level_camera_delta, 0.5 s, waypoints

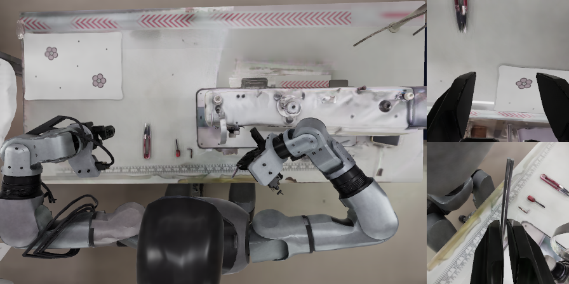R 51 590 -69, -69 60 -40, -59 -14 80, 4. L -296 618 10, 0 99 17, -100 1 -7, 54. Camera 768, -3 100 -3, 100 3 0

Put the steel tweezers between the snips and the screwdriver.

R362396518473494531496 L500500500500500500501
